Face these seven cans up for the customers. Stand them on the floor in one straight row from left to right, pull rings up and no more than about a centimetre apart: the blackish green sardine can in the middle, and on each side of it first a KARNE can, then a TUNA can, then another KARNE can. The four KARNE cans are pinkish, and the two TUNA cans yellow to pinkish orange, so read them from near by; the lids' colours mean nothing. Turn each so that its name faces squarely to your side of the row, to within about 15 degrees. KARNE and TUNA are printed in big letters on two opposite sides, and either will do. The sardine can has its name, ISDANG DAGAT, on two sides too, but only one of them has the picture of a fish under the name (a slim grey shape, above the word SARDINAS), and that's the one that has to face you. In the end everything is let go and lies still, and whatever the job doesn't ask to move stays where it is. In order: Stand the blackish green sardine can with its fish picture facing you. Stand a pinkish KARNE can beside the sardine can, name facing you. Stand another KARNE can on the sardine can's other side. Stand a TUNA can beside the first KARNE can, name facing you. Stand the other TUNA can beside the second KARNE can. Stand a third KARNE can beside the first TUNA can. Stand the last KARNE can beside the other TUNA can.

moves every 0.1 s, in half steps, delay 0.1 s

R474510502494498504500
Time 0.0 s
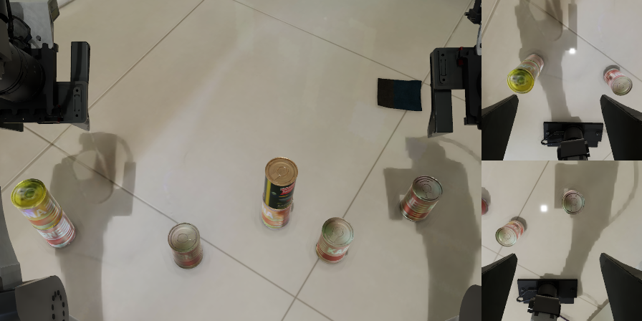C557 R576628346501588548600498501087 L438628347500587550600499502087

R448518502489494507500
R428528502483492511500
R419530504481494511500
R415532503479496510500
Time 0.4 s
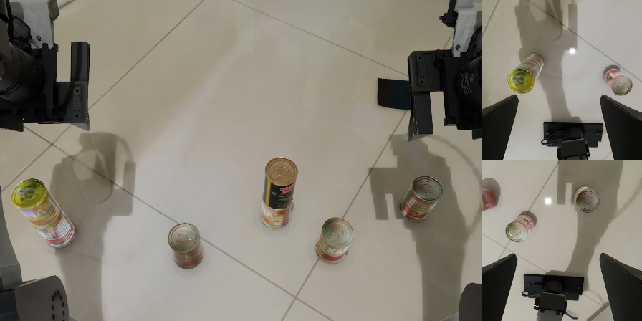C557 R568631346495590543600502507087 L438628347500587550600499502087

R444520502485502507500
R446520502486502505500
R438520501484502503500
R419524504482498503500
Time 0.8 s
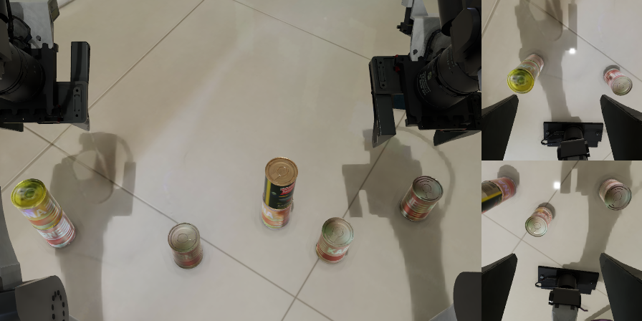C557 R557636346490594533599507510087 L438628347500587550600499502087

R443514508488502501500
R445508510492504499500
R437504509492502497500
R421510510488500497500
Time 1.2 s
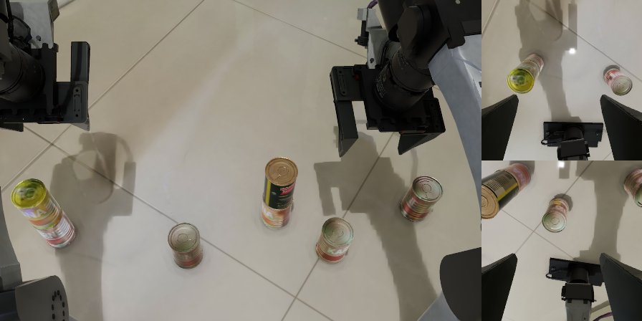C557 R546641346489597521599508512087 L438628347500587550600499502087

R443508510492502497500
R443508512496504498500
R437506511498502496500
R421510510496500496500
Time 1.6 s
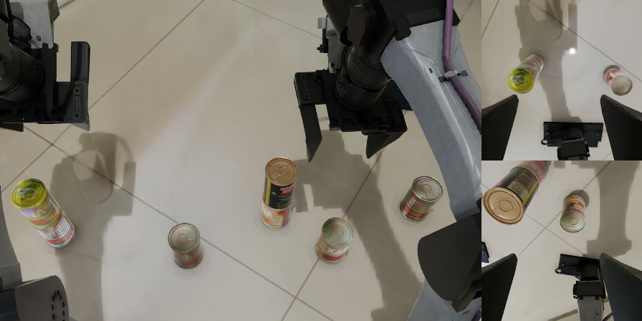C557 R535644347490599513599508514087 L438628347500587550600499502087

R441510509
R449510510500504498500
R455504511502504498500
R451504510
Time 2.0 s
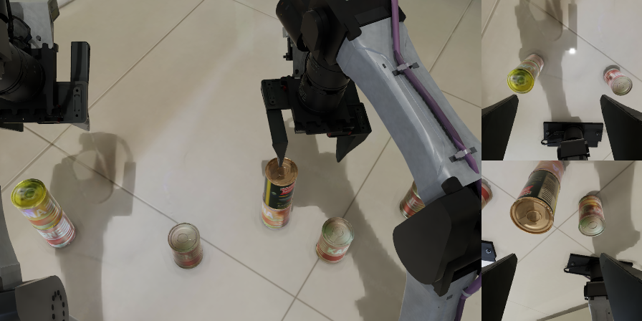C557 R525648347492599508599507515087 L438628347500587550600499502087

R457506511502500498500
R469508512502500496500
R477506512502500496500
R481506509502502496500
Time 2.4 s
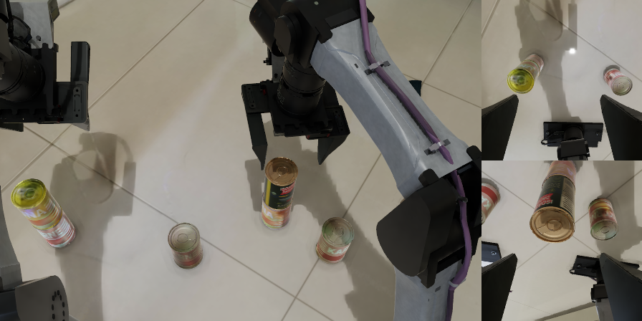C557 R519651347493600505598506516087 L438628347500587550600499502087

R483504509502502496500
R485500507
R489502509502500496500
R491506507500500496500
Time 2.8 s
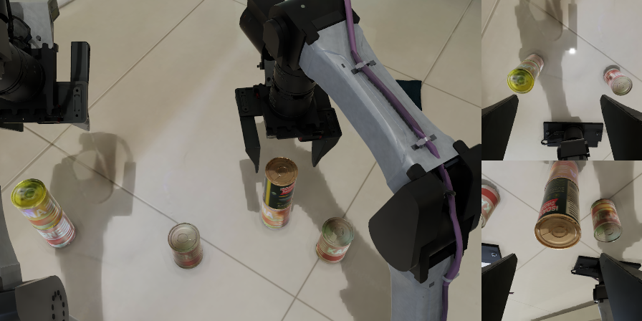C557 R517653347495600504599504516087 L438628347500587550600499502087

R493508508
R494504506
R496500504
R496500504
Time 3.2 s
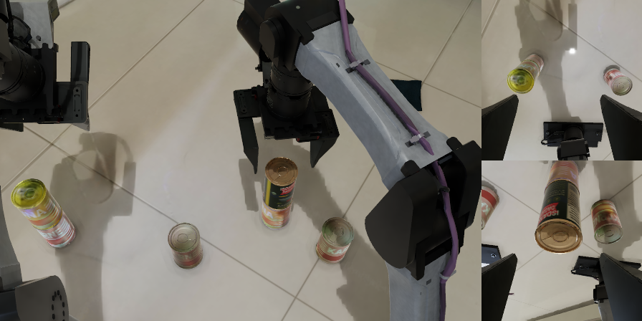C557 R517654348496600502599503516087 L438628347500587550600499502087

R496500504
R496500504
R496500504
R496500504
R496498504
R498498504
R498496504
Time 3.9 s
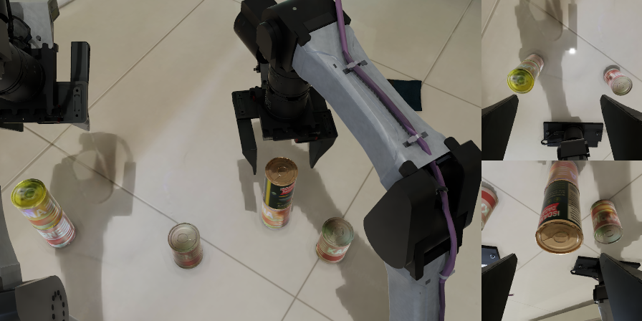C557 R517655348497600503599502516087 L438628347500587550600499502087

R498496504
R498494504
R498494504
R498494504
R498496504
R498494504
R498494504
R498496504
R498496502
R498496502
R498496502
R498496502
R498496502
R500496502
R500496502
R500510500498498498500
R502522500496498496500
R504544498492498495500
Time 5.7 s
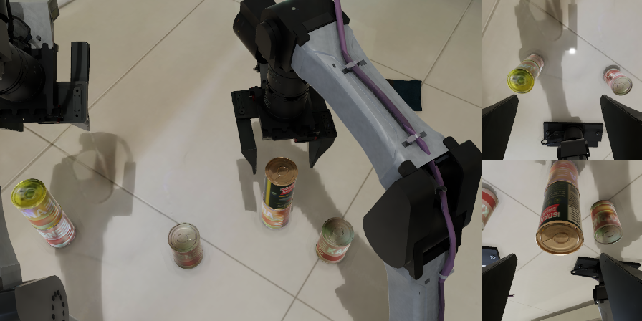C557 R517655348498600503599502516087 L438628347500587550600499502087

R506564496490498493500
R509566491489498493500
R509556491490498493500
R507540492492498495488
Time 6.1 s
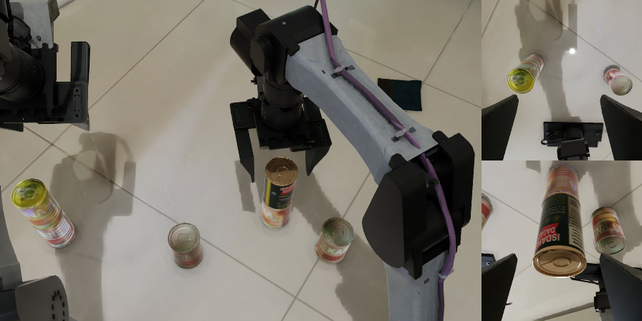C557 R516663349500600500599500516087 L438628347500587550600499502087

R507530492494498496488
R506522494496498498460
R507516492496498498460
R507512492496498498460
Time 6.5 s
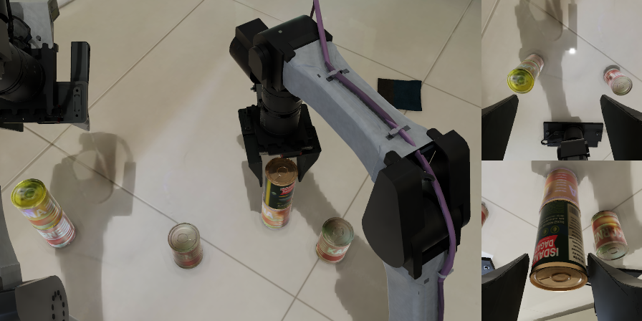C557 R517666348500600499599500516057 L438628347500587550600499502087

R505510492496498498460
R505510492496498498460
R505510492496498498460
R505482492
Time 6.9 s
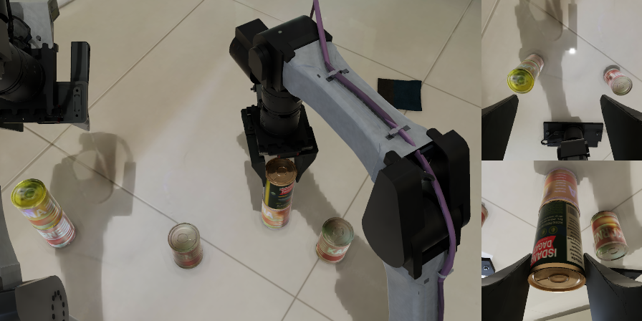C557 R517666348501600499599500516052 L438628347500587550600499502087

R505454492496500500490
R498444526506512504490
R489442563517524513490
R491458560515526511490
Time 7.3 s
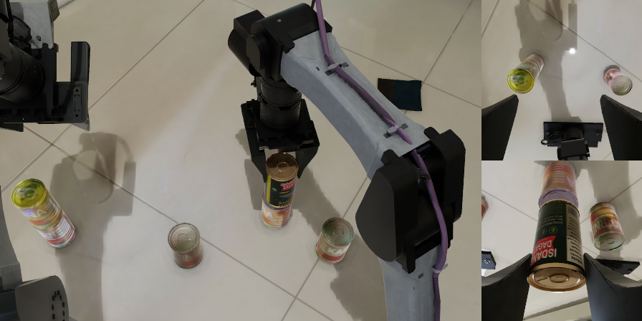C557 R516661350501600499599499515052 L438628347500587550600499502087

R499486562509528509490
R498502572509530509490
R497510584509532511490
R501504562507526509490
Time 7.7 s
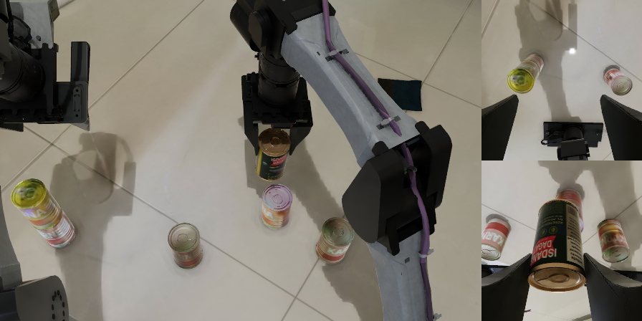C557 R514660360498600505600502503052 L438628347500587550600499502087

R499512560507526509490
R497520564509530511490
R496528572509532511490
R502542550500532506490
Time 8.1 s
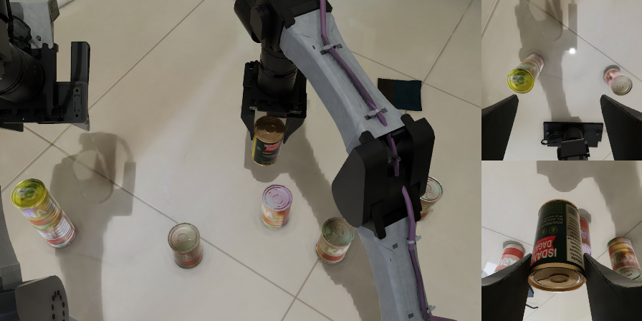C557 R512666370496600508599505491052 L438628347500587550600499502087

R504544528492528501490
R505538516490524499490
R505528512492520499490
R507518511494518500490
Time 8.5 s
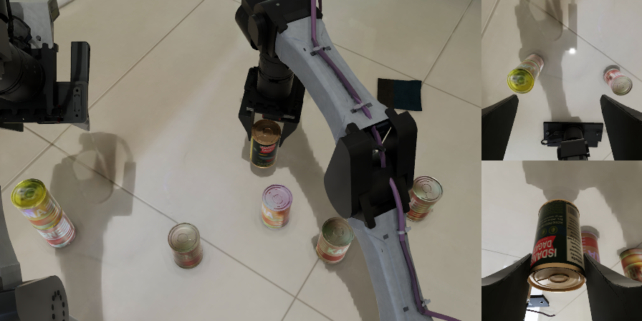C557 R512675374498600504598502479052 L438628347500587550600499502087

R509510509496516502490
R509506509498516502490
R509506509498514500490
R511508507496512500490
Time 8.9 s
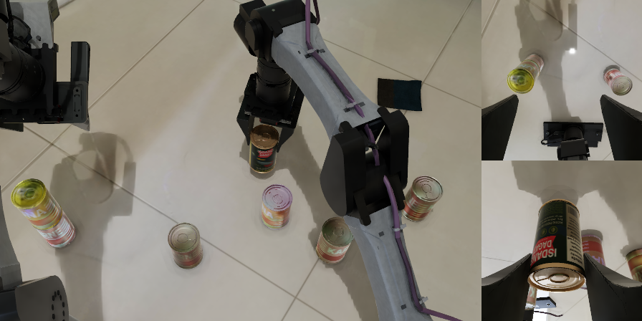C557 R512679374500600501596501473052 L438628347500587550600499502087

R511512507496512500490
R511510509496512500490
R511506507498512500490
R511502509498510500490
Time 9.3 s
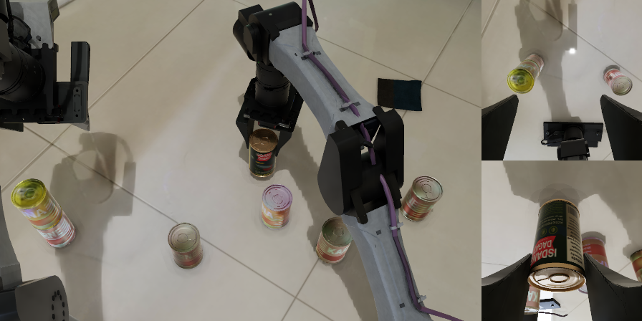C557 R511682374501600498595498470052 L438628347500587550600499502087

R513496507500508500490
R511494509
R513490509
R513490507
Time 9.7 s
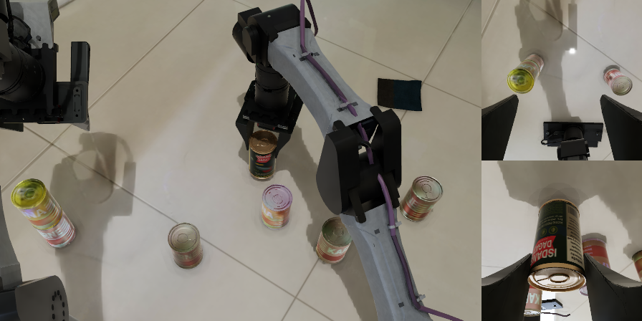C557 R511683374502600497595497468052 L438628347500587550600499502087

R511490509
R513490507
R511490509
R513490507
R511490507
R511490507
R513490507
R513490507
R513490507
R511490507
R513490507
R513490507
R513490507
R513490507
R513490507
R513490507
R511490507
R513490507
R513490507
R511490507
R513494507
R515496507
R518502505
R518506505500502502490
R518502503
R518496503
R516494503
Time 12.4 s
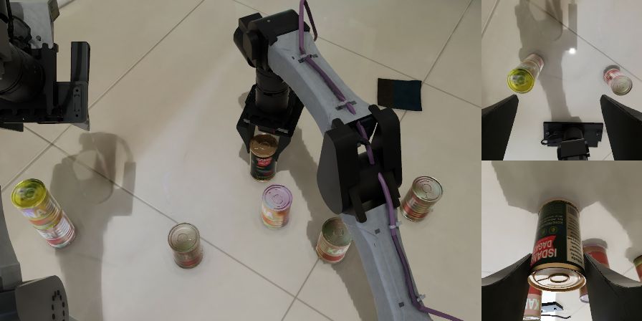C557 R512686374502600496595497468052 L438628347500587550600499502087

R516496503
R516496503
R516496503
R516496503
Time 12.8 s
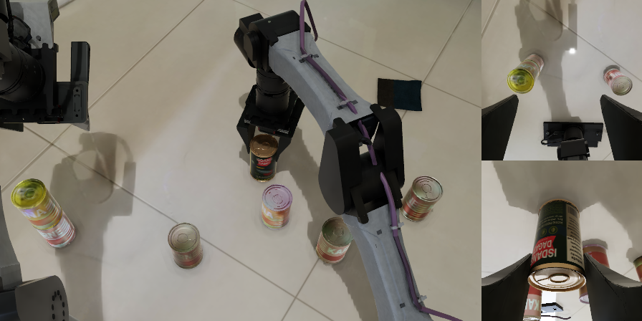C557 R512686374502600497595497468052 L438628347500587550600499502087

R516496503
R516496503
R516496503
R516496503
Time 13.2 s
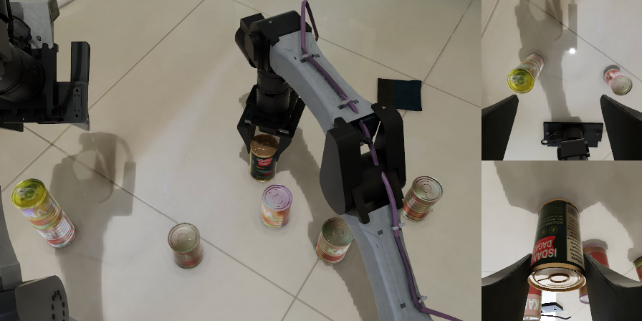C557 R512686374501600497595498468052 L438628347500587550600499502087

R514496503
R512496503
R510496503
R510496503
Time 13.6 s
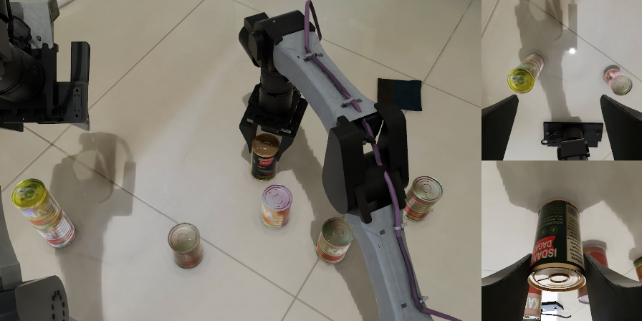C557 R513686375500600496594499467052 L438628347500587550600499502087

R510496503
R510496501
R510496503
R508496501
R508496501
R508496503
R510496503
R508496503
R508496503
R508496503
R508496503
R508496503
R508496503
R508496503
R508496503
R508494503
R506494502
R500494502
R494494500
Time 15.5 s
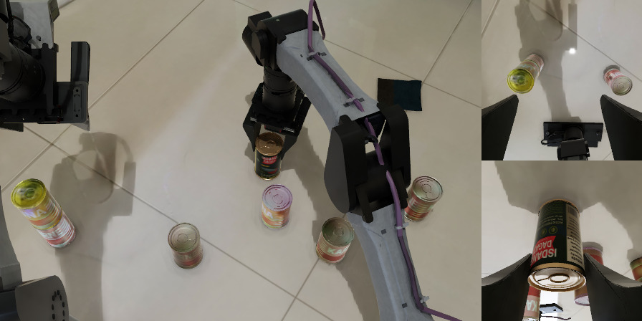C557 R514686375501600497594498466052 L438628347500587550600499502087

R494494500
R494494500
R494494500
R494494500
R494494500
R494494500
R494496500
R492496501
R492496501
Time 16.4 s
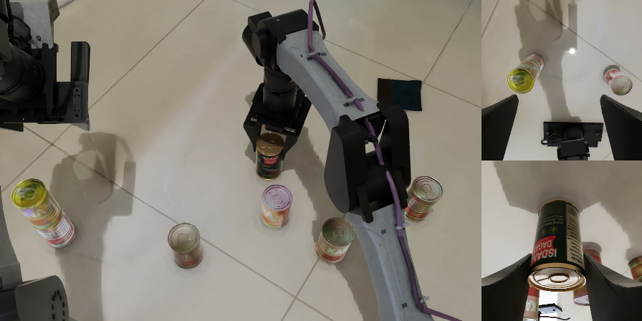C557 R515686375502600497594497467052 L438628347500587550600499502087

R492496501
R492496501
R492496501
R492494501
R492496501
R492496501
R494498500
R494498500
R494498500
R494498500
R494498500
R494498500
R492498499
R492498497
R492498497
R492500495
R494500498
R496500498
R496500498
R496500498
R496500498
R496500498
R496500496
R496500496
R496500496
R496500496
R496500496
R496500496
R496500496
R496500496
R496500496
R496500496
R496500496
R496500496
R496500496
R496500496
R496500496
R496500496
R496500496
R496500496
R496500496500500502532 L515518493494492494500
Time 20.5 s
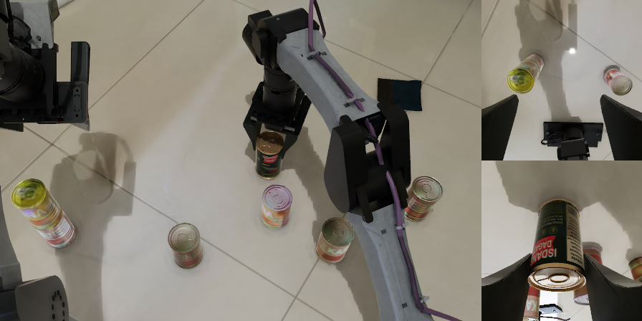C557 R515686376501600498594498467052 L438628347500587550600499502087

R496500496498500502532 L531536486489484485500
R496470500504500504527 L546550479484476479500
R494440504510500507500 L552550474486470477500
R491434509513500507500 L542532479491474481500
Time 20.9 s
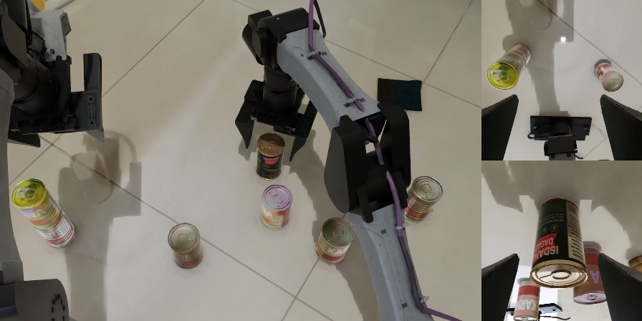C557 R515683375501600498594498467083 L444637345504591541599491511087

R500424500513506507500 L540530477491472483500
R510418481510510507500 L542534479489472485500
R512416477510514507500 L542536479487474485500
R523438458504518504500 L540534481487472487500
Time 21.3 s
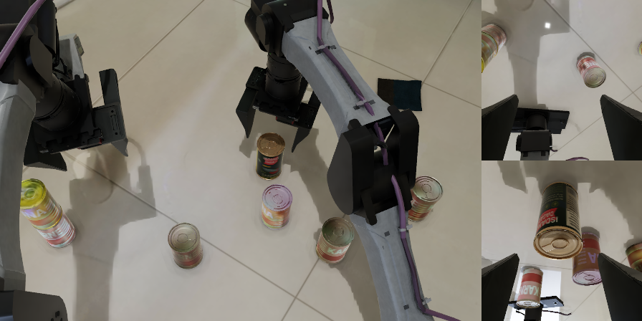C557 R515674375499600502594501465083 L450642341506594535596485522087

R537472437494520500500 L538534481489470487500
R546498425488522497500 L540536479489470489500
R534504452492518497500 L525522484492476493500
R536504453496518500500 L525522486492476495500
